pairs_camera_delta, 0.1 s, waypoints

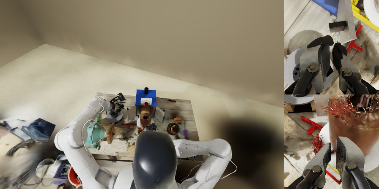R 36 273 1029, -60 -43 68, 79 -46 41, 7. L -167 120 1069, 56 19 80, 55 65 -53, 0. Camera 1106, 2 -65 -76

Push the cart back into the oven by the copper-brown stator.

R: position x=+1 y=-13 z=+11 rotation rx=+0.0 ry=-0.1 rz=-0.1 grip=-1 | L: position x=+0 y=-1 z=+0 rotation rx=+0.0 ry=+0.5 rz=+0.2 grip=+1
